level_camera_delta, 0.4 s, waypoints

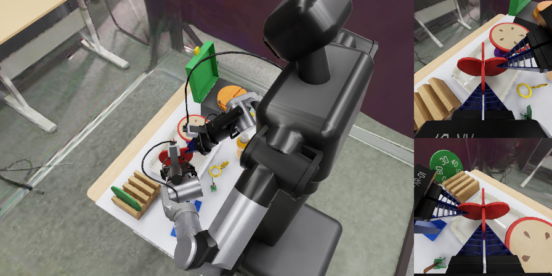R -81 1073 644, -75 65 -13, -17 0 99, 6. L -114 1084 589, -13 66 74, 98 -1 18, 6. Camera 1182, 0 84 55, 100 0 0

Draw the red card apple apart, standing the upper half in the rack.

R501500500499499498494 L500427502500500500494
